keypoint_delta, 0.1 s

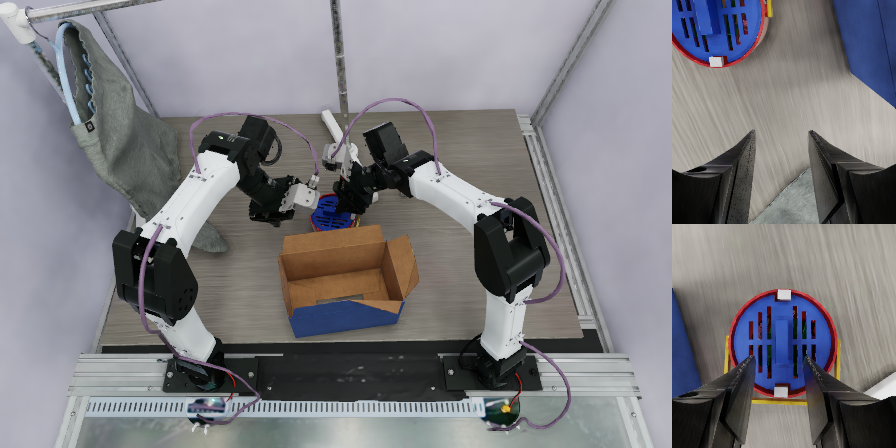R -3 816 542, -78 62 13, 18 2 98, 40. L -135 780 481, 47 88 -1, -21 11 -97, 40. Camera 950, -1 86 51, 100 2 0

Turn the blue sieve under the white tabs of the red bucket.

R516504508484477498503505499 L500500500499501496501500505
